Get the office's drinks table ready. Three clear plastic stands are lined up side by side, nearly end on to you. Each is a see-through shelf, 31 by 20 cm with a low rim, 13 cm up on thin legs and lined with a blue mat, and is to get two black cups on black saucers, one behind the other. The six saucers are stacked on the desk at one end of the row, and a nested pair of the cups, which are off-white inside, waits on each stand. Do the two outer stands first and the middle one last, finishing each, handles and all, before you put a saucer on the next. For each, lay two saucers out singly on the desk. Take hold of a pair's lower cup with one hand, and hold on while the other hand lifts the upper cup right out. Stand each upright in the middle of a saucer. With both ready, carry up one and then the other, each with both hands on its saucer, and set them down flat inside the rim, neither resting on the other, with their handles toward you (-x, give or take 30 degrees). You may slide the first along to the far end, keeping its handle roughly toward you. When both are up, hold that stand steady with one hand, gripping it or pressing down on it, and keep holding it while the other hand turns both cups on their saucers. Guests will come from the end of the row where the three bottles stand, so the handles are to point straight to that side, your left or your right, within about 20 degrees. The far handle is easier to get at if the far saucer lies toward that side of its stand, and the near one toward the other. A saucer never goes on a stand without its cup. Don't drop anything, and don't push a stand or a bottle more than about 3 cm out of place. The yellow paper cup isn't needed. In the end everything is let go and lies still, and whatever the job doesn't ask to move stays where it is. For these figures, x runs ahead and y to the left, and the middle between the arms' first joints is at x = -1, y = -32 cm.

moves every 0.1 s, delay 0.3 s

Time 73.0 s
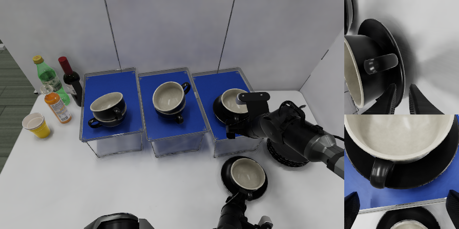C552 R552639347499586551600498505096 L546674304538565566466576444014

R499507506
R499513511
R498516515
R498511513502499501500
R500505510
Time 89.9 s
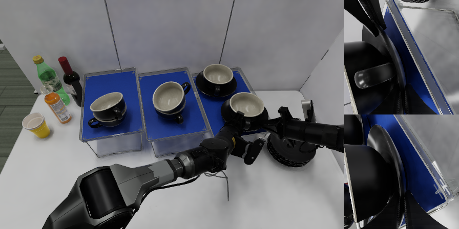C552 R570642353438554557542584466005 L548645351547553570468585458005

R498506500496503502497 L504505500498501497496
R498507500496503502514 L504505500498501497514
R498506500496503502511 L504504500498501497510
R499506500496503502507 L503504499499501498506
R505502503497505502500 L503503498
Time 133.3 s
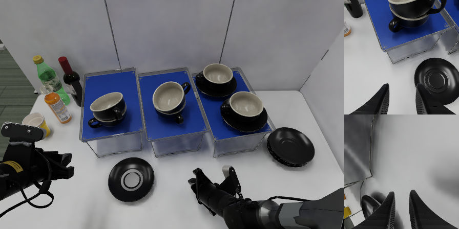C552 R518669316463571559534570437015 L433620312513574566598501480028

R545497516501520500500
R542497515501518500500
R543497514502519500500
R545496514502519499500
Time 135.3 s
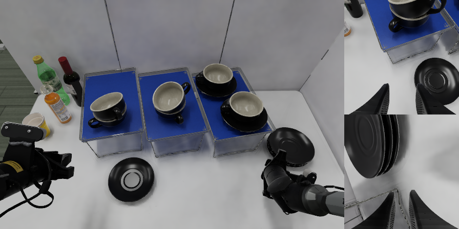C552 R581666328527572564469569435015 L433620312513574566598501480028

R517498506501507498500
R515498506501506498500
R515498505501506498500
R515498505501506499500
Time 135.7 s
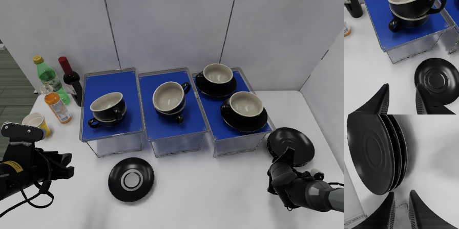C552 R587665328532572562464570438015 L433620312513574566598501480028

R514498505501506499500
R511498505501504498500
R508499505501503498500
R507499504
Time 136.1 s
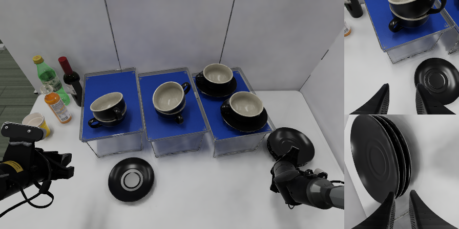C552 R590665329535571560461570440015 L433620312513574566598501480028

R506498504
R506498505
R506498505
R505499504
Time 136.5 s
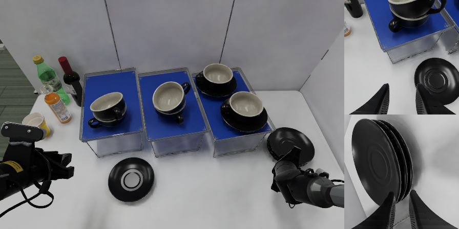C552 R590665329536572560461570440015 L433620312513574566598501480028

R503499502
hold
hold
hold
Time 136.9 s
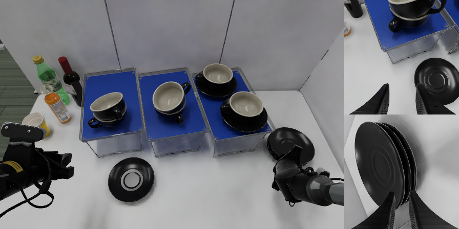C552 R592665330538571560461571441015 L433620312513574566598501480028

hold
hold
R501503502
R503506504
R506510507499500501500
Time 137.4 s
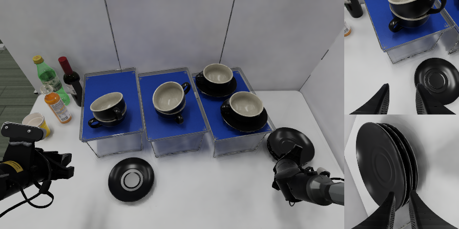C552 R592665330538570560461571442015 L433620312513574566598501480028

R508512509
R506512509
R503511508
R500508505
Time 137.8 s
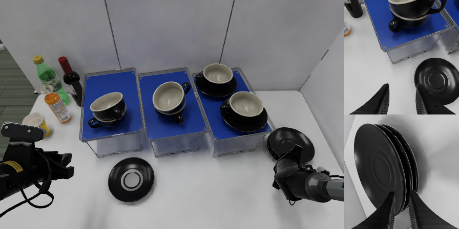C552 R594667331539571559461571442015 L433620312513574566598501480028

R499504502
R498502500
R498502500
R498502499
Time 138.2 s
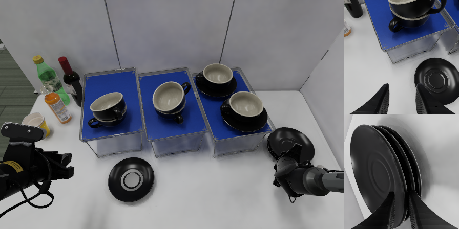C552 R595670334539571559461571441015 L433620312513574566598501480028

R498502499
R498501499500500501486
R498501499499500501486
hold
hold
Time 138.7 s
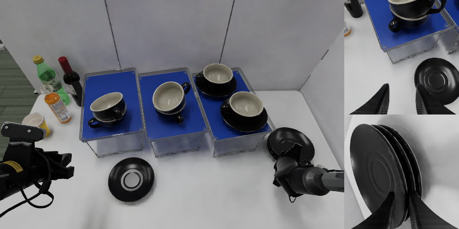C552 R595670334538571559460571441005 L433620312513574566598501480028

hold
R499494498504501498496
R498488496507501496496
R498477494512501492496
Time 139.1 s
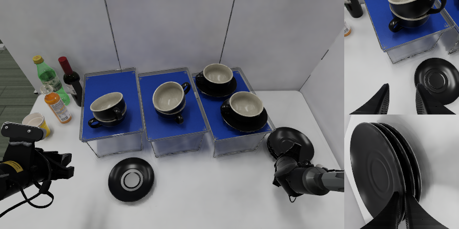C552 R595670334538571559461571441005 L432620312513574566598501480028

R499468493517501488496
R501471496515500489497
R502476500512500492497
R503481505509500494497
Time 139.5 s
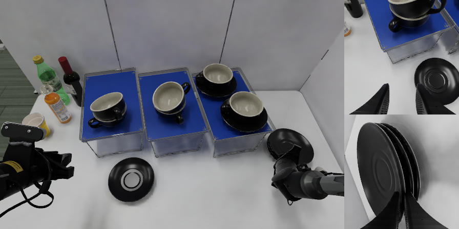C552 R594668332541567563462575445005 L432620312513574566598501480028

R503483505507500495497
R503485505506499496497
R503486505505499496497
R504486504505499496497
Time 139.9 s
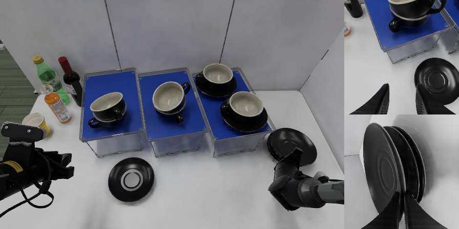C552 R593664331544560567466580451004 L432620312513574566598501480028

R503487504505499496497
R503489504504499496497
R502492503503500497497
R501496502
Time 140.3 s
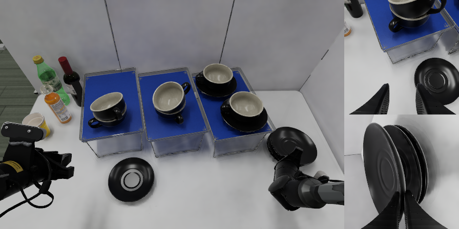C552 R593663331545558568467581452004 L432620312513574566598501480028

hold
hold
hold
hold
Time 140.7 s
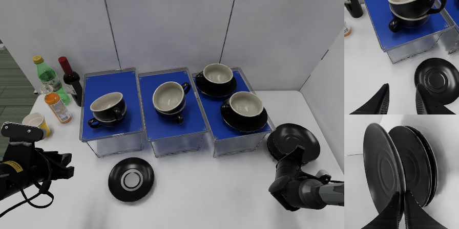C552 R594661332546555569469583455004 L432620312513574566598501480028

R502499495498498501497
R504497490497495501497
R506495476493490503497
R507496465489485504497
R504499471490487504497
R498500469489484504497
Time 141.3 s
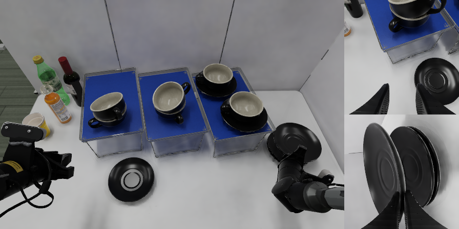C552 R595659330544555571470583453004 L432620312513574566598501480028

R495497466488482505497
R487495462488478505497
R477495462487475505497
R467498467488473505497
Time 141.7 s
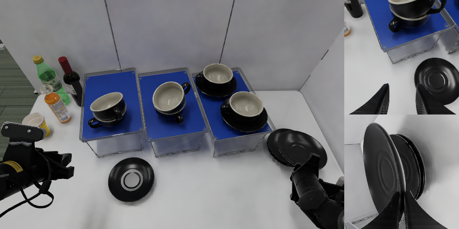C552 R597656319529564571475577441004 L432620312513574566598501480028

R461501471489473505497
R455501478491473506497
R452501482492475507497
R451501485493476507497
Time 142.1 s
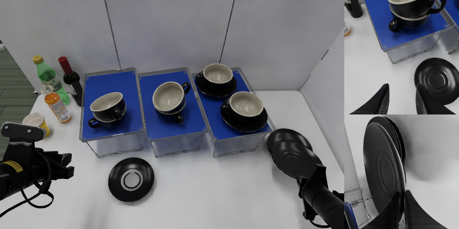C552 R591654310510572569489570429004 L432620312513574566598501480028

R449500488493476507497
R461499492495482506497
R461499494496484507497
R459500495497485507497
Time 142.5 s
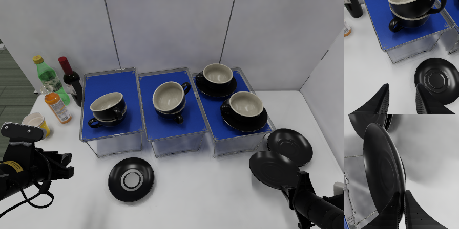C552 R575655304486577562510563423004 L432620312513574566598501480028

R454500495497484508497
R453502496497487508497
R453505497496490508497
R453506497496492508497
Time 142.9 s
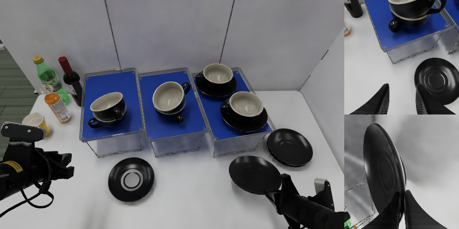C552 R565655303474578557522563425004 L432620312513574566598501480028

R465505497496496507497
R466507497497498506497
R463511497498499505497
R457513497499500504497
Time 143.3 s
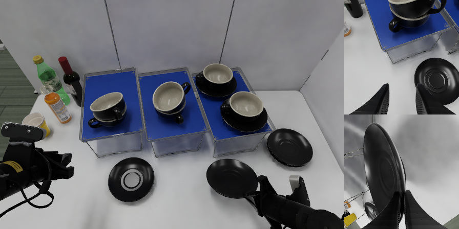C552 R550656302461577551530563429004 L432620312513574566598501480028

R469511497498501503497
R469511502502504502497
R464510506505507502497
R456510509508508502497
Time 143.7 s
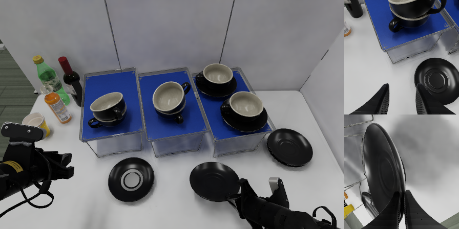C552 R538660301458576550532564430004 L432620312513574566598501480028

R467505509507507501497
R469507511508509500497
R467510512510511499497
R470510510509511500497
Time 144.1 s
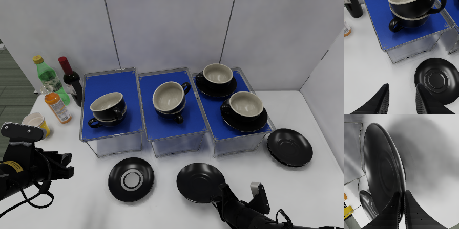C552 R526664302461572557530569434004 L432620312513574566598501480028

R478512508508509501497
R485517506506508501497
R491523504503506501497
R494525502501503501497
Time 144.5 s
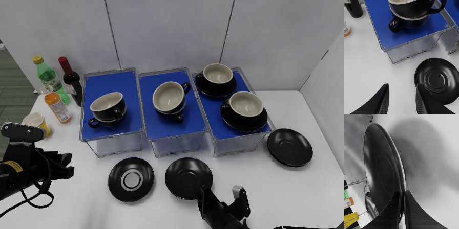C552 R517667305468566568527575440004 L432620312513574566598501480028

R496520501
R497515501
R498512499
R500510498497501500497
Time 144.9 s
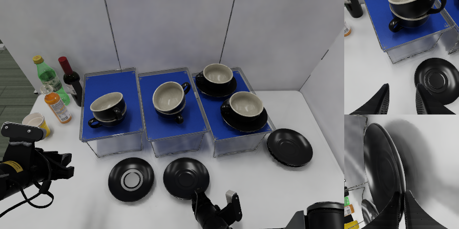C552 R516673306471564572524577441004 L432620312513574566598501480028

R501509497496502500497
R501509497496502499497
R501509497496501499514
R502509497496501499511
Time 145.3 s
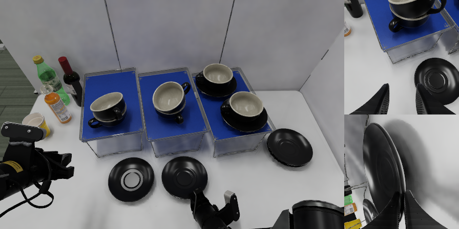C552 R515674307470561573523579443004 L432620312513574566598501480028

R503509497496501499508
R502507497497501499500
R501504498
R501503498
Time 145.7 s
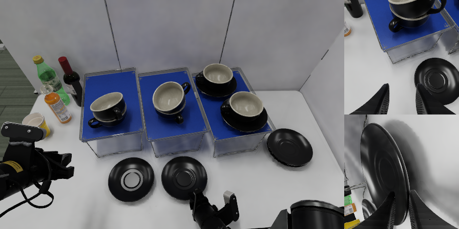C552 R515675306470562573523578442015 L432620312513574566598501480028

R504498494
R506492490
R508485485
R511481481
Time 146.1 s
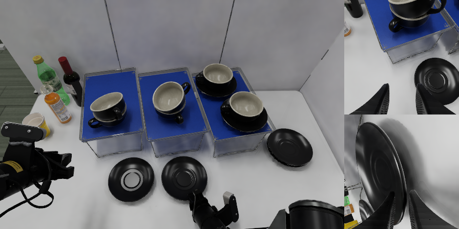C552 R514676306471564571523577441015 L432620312513574566598501480028

R511487486
R509494492
R506498497
R505499498
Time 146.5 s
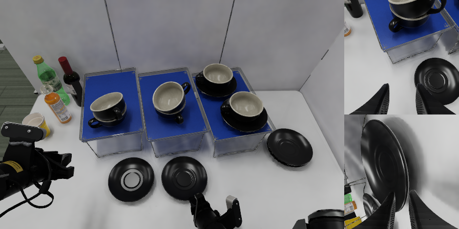C552 R516671301470563572522577441015 L432620312513574566598501480028

R505499499
R505500499
R504500499
R502500499
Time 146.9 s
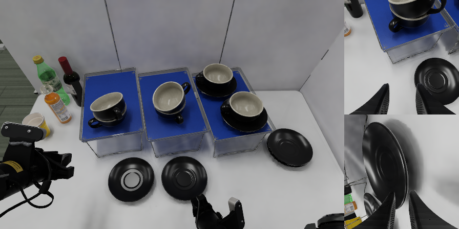C552 R516670300471564572522577440015 L432620312513574566598501480028

hold
hold
hold
R499496500501497500522 L501500503500501500507
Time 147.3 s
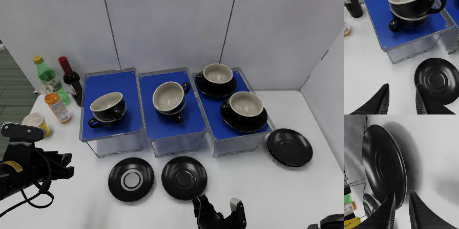C552 R517670300471564571523577441015 L432620312513574566598501480028

R498492501501495499522 L501501505500503500507
R494484503503488497512 L502504513500506501500
R490477505505482495500 L504504519500509500500
R486474510508478492500 L506506525500511499500
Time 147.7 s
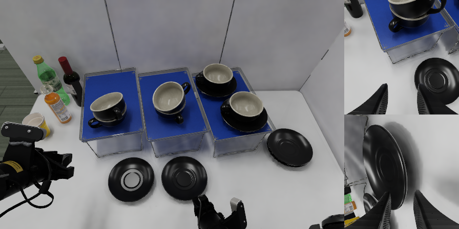C552 R517669300470563571524577441035 L432620312513574566598502479035

R483474514509477491500 L507506528500512499500
R479476519509476490500 L506507528500512499500
R474475523509476491500 L505507528501512499500
R471474525509475491500 L504508528501513499500
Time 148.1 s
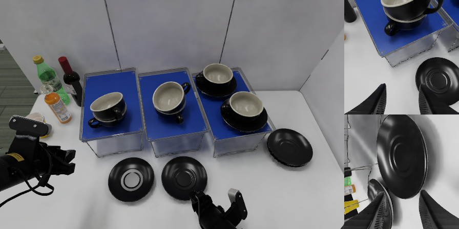C552 R514662302460562568541578452036 L433622318519575563595503468035

R471474526510476491500 L503508528501513498500
R472474527510476490500 L502509528501512498500
R472473529510477490500 L502508526501512498500
R472473529510477489500 L502509525501512498500
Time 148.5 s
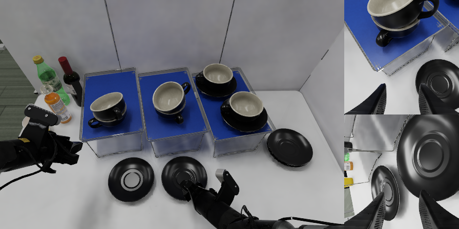C552 R506655309450562561558576471036 L434626326528576559589502455035

R472474529511477488500 L503510524501513497500
R473476529511478486500 L503511523501513497500
R474476529510480485500 L503512522501513497500
R474475529510481485500 L502512522501513497500
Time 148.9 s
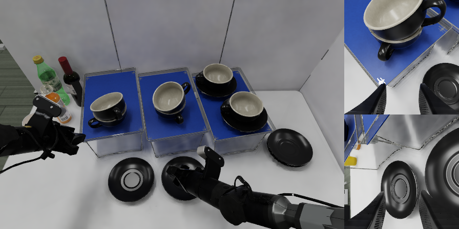C552 R498648317442562554569572492036 L433629334534575556584503445035

R473474528510481485500 L502512521501513496500
R482482519507487489500 L503508514500509496500
R482482518508489489500 L504508514500509496500
R479480521509488487500 L503509516501510496500
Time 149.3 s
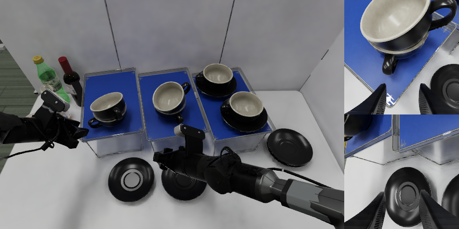C552 R487638326441566546579558520036 L433634342543574552574503433035

R483483518508491490500 L503507512501508496500
R481481518509491488500 L503507511501507496500
R477480519510490486500 L503507511501507496500
R480484516508492489500 L503505509500506497500
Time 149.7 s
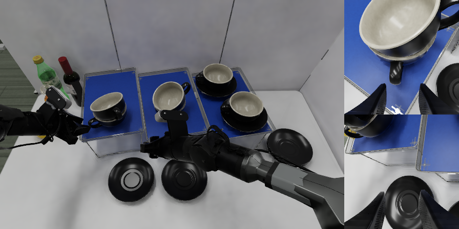C552 R481633330442569544582547533036 L432636346548573548568503427035

R479483517510491488500 L504503505500504497500
R477482518511490486500 L504501502499502497500
R481485516509492489500 L504500501499502497500
R483487515509493489500 L504500501499501497500
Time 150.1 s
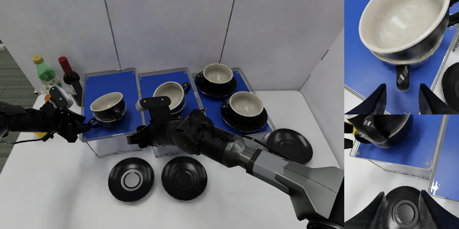C552 R475628335447573544583533545036 L432639350552572546563504423035

R483489516509494490500 L504500500499501497500
R483489517509494490500 L503500500
R486490514508495492500 L502499500
R489493513507496493500
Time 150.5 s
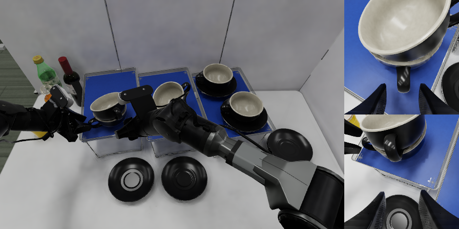C552 R468624339452575545581519555036 L433639350553572545563503422035

R491494511506497495500
R492495511506497496500
R493495510505497496500
R493495510505498497500
